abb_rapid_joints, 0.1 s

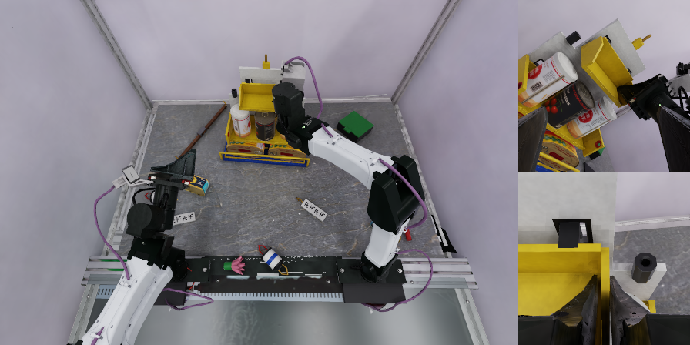R joints 39 107 90 3 44 10, 490 -57 283, 98 -11 -18, -11 -99 0, 5. L joints -15 19 12 24 -9 -57, 254 234 298, 96 -10 28, -29 -47 83, 81. Camera -108 16 857, 49 3 -87, 1 -100 -3
T_ROB_R: MoveAbsJ [38.9,107.0,89.9,3.2,44.0,10.1], vmax, fine, tool0;
T_ROB_R: g_MoveTo 5.1;
T_ROB_L: MoveAbsJ [-15.5,19.0,11.7,23.9,-8.7,-57.3], vmax, fine, tool0;
T_ROB_L: g_MoveTo 80.9;

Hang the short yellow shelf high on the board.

T_ROB_R: MoveAbsJ [39.3,105.8,85.9,7.8,44.4,9.2], vmax, fine, tool0;
T_ROB_R: g_MoveTo 0.0;
T_ROB_L: g_MoveTo 80.2;
